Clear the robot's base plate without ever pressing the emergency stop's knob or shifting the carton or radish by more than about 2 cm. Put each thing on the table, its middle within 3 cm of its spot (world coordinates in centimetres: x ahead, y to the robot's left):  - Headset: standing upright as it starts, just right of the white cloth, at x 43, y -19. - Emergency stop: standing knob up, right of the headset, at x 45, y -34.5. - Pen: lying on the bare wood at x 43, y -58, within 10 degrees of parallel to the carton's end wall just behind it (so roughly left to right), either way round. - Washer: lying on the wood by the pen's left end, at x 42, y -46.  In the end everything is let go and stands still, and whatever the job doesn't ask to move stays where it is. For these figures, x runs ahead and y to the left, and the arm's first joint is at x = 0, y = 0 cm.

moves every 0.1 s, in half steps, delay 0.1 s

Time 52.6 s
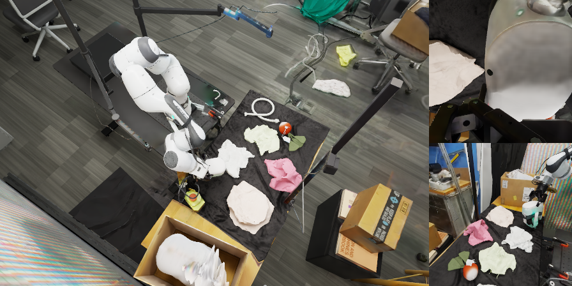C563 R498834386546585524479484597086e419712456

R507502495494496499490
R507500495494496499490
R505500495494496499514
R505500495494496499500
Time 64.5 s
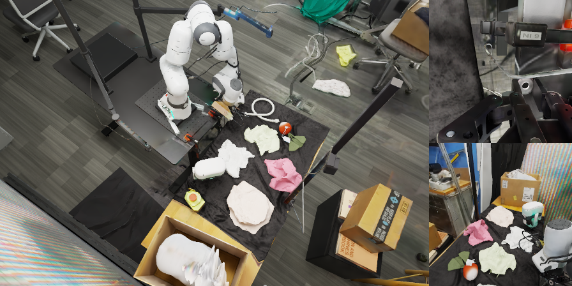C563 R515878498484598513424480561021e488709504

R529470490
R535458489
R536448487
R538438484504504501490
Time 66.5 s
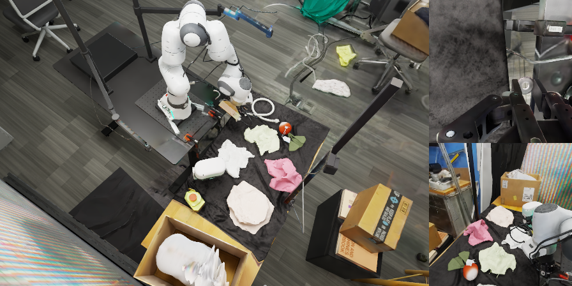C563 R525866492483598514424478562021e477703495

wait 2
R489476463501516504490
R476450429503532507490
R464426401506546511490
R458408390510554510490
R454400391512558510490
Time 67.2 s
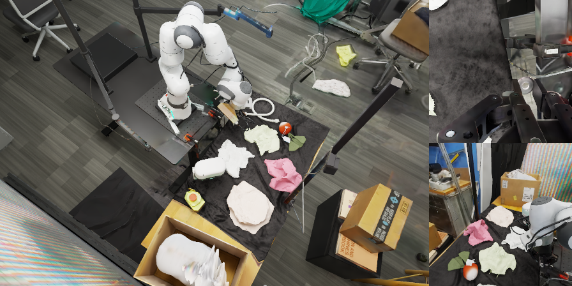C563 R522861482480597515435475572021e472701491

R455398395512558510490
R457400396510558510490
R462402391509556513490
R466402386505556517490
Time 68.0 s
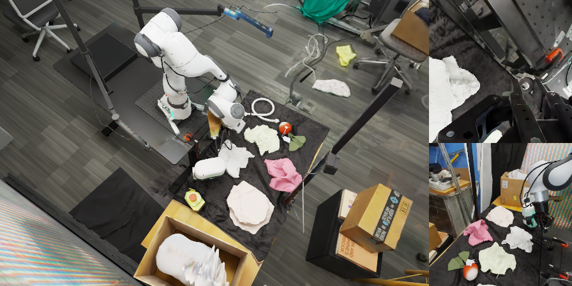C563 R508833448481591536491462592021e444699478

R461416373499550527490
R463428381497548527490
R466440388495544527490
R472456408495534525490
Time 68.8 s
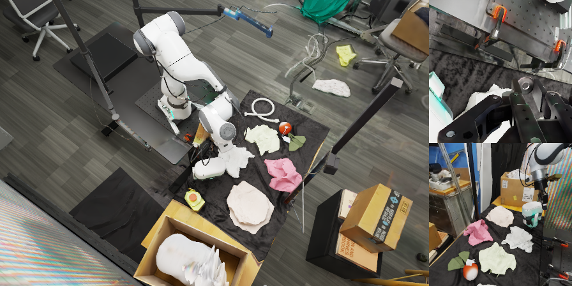C563 R497817423481589543534465587021e446699477

R473470416490540522490
R483476432491530518490
R478478429489534518490
R476480427488538521490
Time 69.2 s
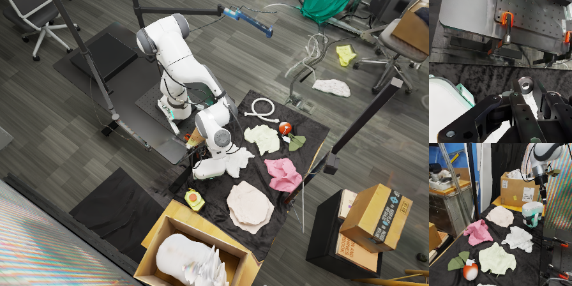C563 R492814412482589541553473581021e449699476

R470484420484546521490
R463488415481548520490
R463492414480550520490
R463498414477550519490
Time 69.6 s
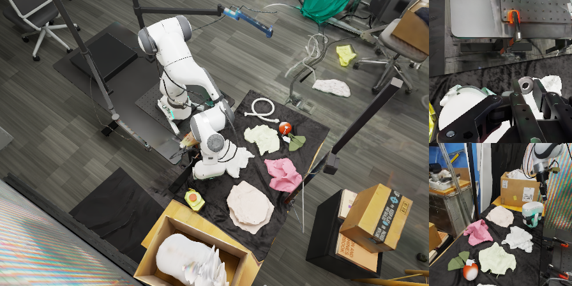C563 R486812403484591539572484568021e451699475

R462502412475550517490
R462504412475550517490
R462502412475550517490
R460502410474552515490
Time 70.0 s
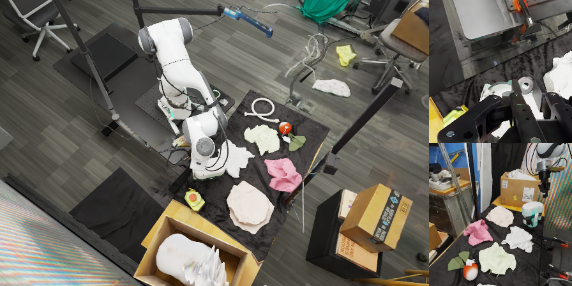C563 R481813394487593534586494550021e452700474

R462502410474552515490
R460502410476552513490
R462502412476552513490
R464502411478554510490
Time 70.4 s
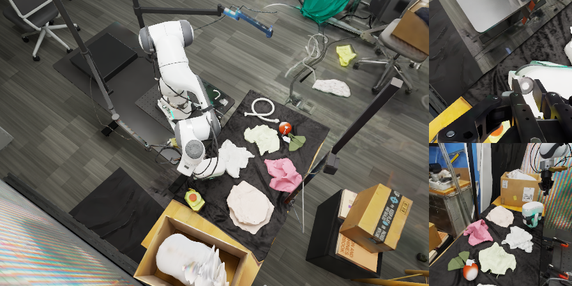C563 R473813383490596526597504523021e453700473

R464502411478554510490
R464502409479554508490
R464510409479552506490
R464520407481550506490
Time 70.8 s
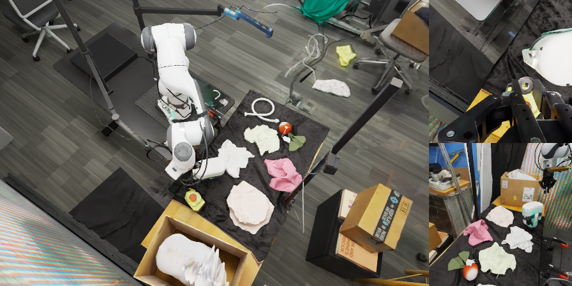C563 R466814373495598519600506495021e456701470

R464538409482544503490
R464552407482540503490
R464570411484532503490
R467580417486524503490
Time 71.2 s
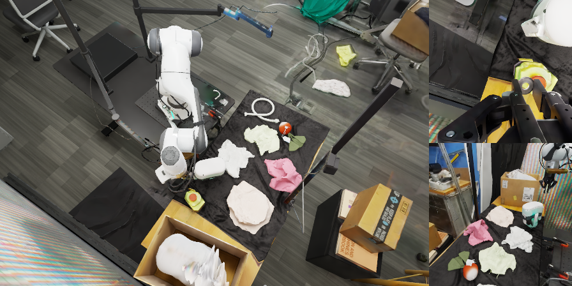C563 R461819363502599511596502472021e463704466

R476576427490516502490
R478582431492510500490
R481586432491506498490
R481594432491502496490
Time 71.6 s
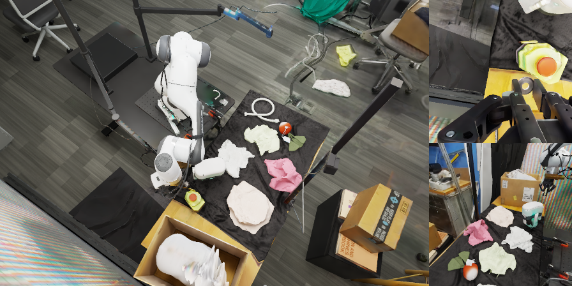C563 R457829357505600507592498462021e471709458

R483574444493500497490
R483580446493498497490
R487584443491498496490
R488596439491500494490
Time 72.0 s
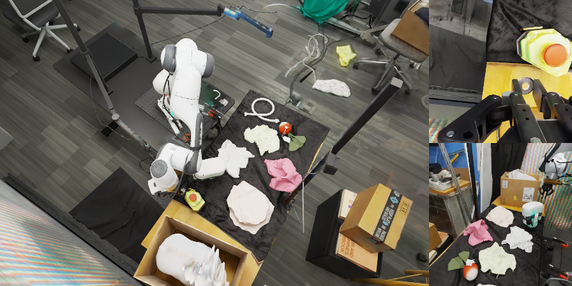C563 R455839352508600503591494459021e474714450

R488586447493498495490
R483592446493498495490
R485596444493498493490
R484604440492500491490
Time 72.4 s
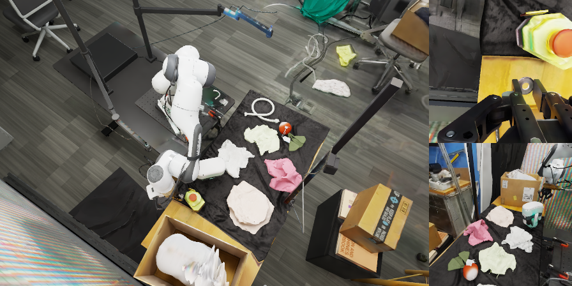C563 R453848348512599500590490458021e475720444

R486592448495498495490
R484596450495498495490
R488600449493498493490
R492602449492498491490
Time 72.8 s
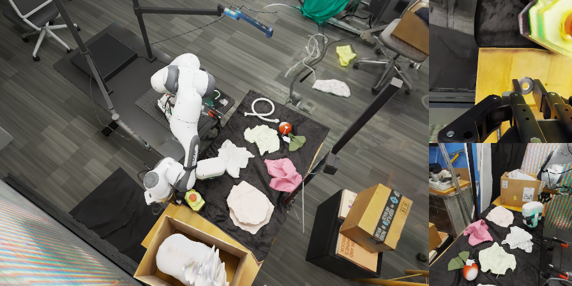C563 R450860342516599497588485456021e475727435

R492588457495498495490
R495582464495498497490
R500576469
R507570474495496497490
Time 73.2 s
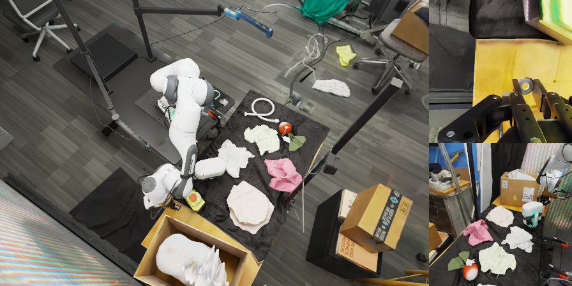C563 R448869339518598495587482455021e474734430

R506564478498496498490
R505558483
R505554483
R505552485498496498490
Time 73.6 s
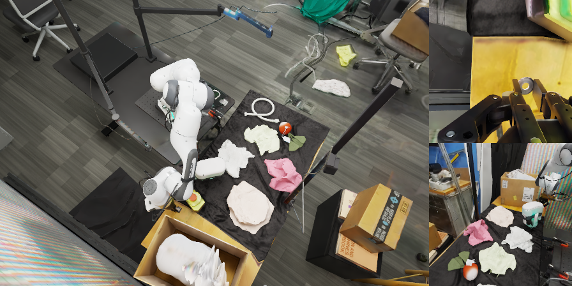C563 R449873338518598495587482455021e474737428

R505552485496494499490
R504546487496494499490
R502548489
R502548489
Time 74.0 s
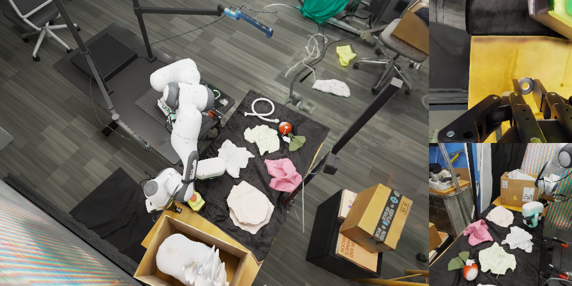C563 R449875337518598495588482455021e474739427

R502544489
R502540489
R502536489
R502534489
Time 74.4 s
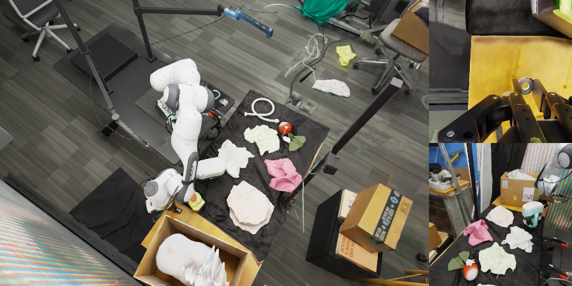C563 R450877337518598495588481456021e474740426

R500530492
R499522494
R499510496
hold
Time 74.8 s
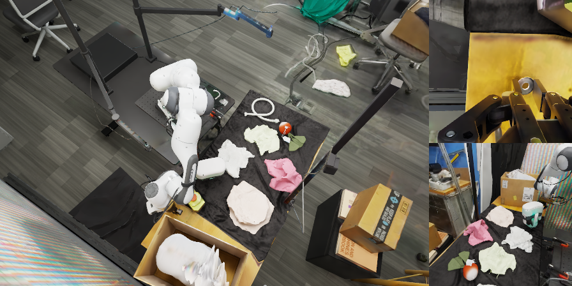C563 R449882336519598494588481457021e474743424

R502494500
R502492502
R503494504
R501494504
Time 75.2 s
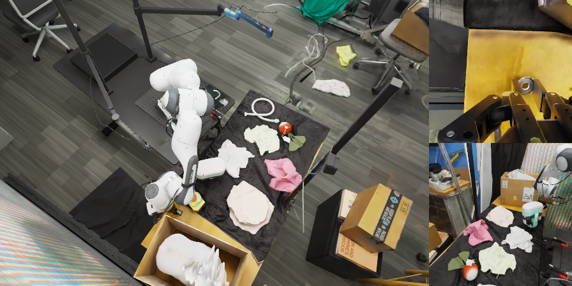C563 R450882335519598494588481458021e474743424

R501494504
R501494504
R501494504
R501494504
R501494504
R501496506
R501496506
R499498506502502500517
R499500506502502500517
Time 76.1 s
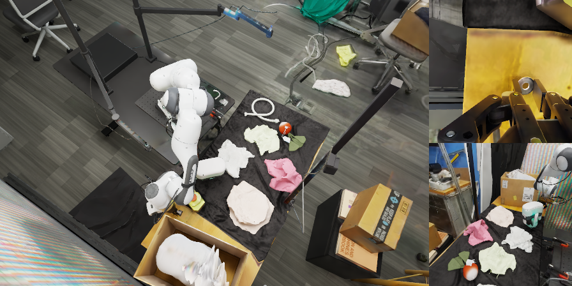C563 R450881335519598494588480458021e474743424

R499500506502502500517
R501500506502500500515
R497480505502500500507
R494460503
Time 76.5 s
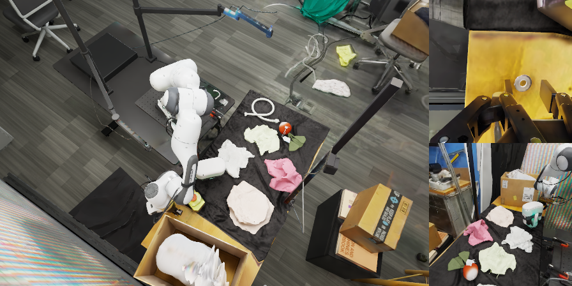C563 R449881336519598494588480457038e474742425

R489436506502500500540
R488418512502500500540
R487404519502500500540
R489394525504500499540
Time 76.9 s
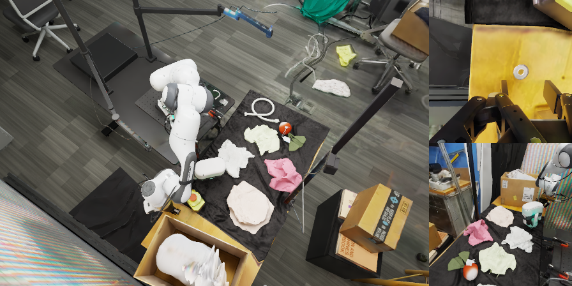C563 R447871335519598493588480457054e473737428

R487390527504500501533
R487388527504500501524
R494420524504500501516
R501452518504500499507
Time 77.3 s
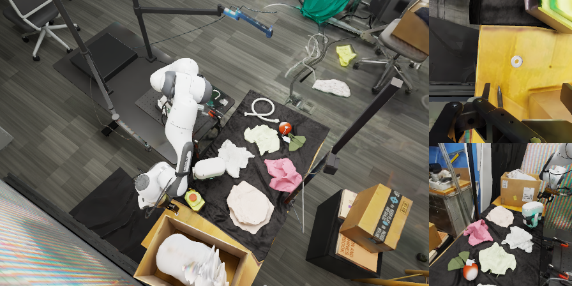C563 R444856337519598493588480457088e472728433

R503482514
R502500510
R499504506503498506500
R500502502503498506500
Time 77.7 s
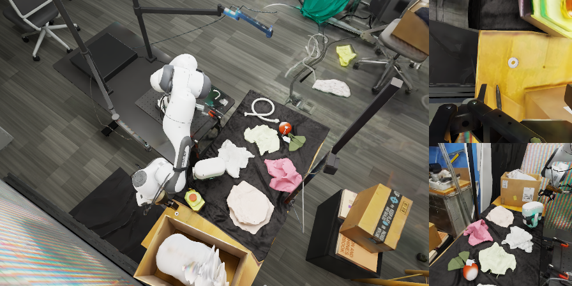C563 R444853339521598493587478456087e471725436

hold
R499500496
R497500494
R495500495
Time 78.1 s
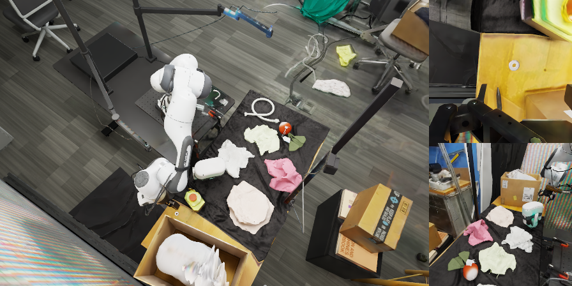C563 R445853340519598494588480457087e471725436

R495502495
R497502494
R499502496
R499502496
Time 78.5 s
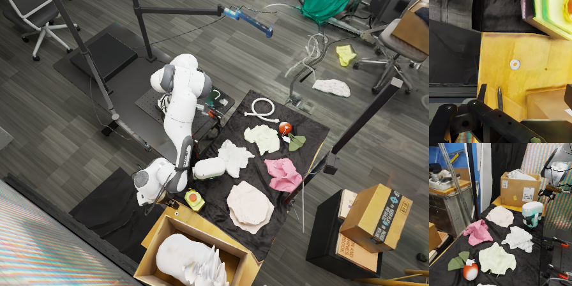C563 R444853340519598494588481457087e471725436

R499502496
R499502496
R499502496
R499502496
R499502496
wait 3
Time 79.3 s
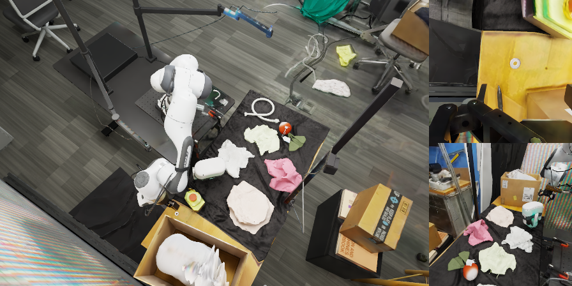C563 R444854339518598494588481457087e472726436

hold
hold
hold
hold
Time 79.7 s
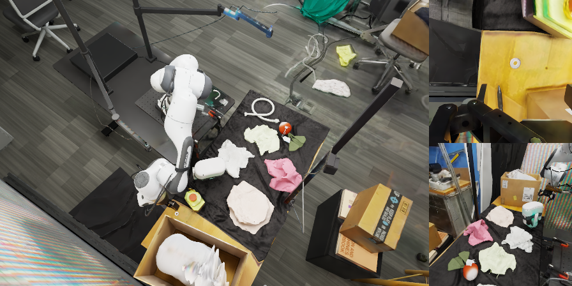C563 R444854339518598494588481457087e472726436

done
